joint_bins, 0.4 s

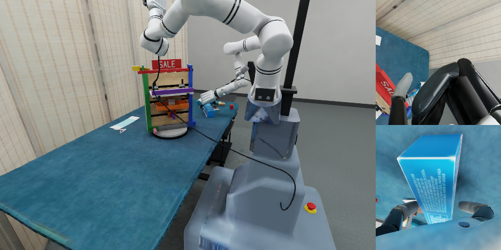R joints 55 -85 -24 -103 -27 84 -73, 359 -373 47, 8 -52 -85, 90 40 -16, 63, tips -4 83 135, -14 136 153, -15 87 76, -34 79 72, -51 80 66. L joints -76 -53 -4 -77 79 85 5, 509 47 583, 55 -72 -41, -3 -51 86, 87, tips 6 71 142, 17 149 151, 21 87 84, 37 78 73, 54 80 67. Camera 1 906 486, 34 -85 -40, -93 -37 -1

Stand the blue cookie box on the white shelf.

127 126 128 131 129 128 128 0 129 134 122 128 122 127 128 128 128 128 128 128 128 128 128 128 128 128 128 128 128 128 217 128 128 128 128 128 128 128 128 128 128 128 128 128 128 128
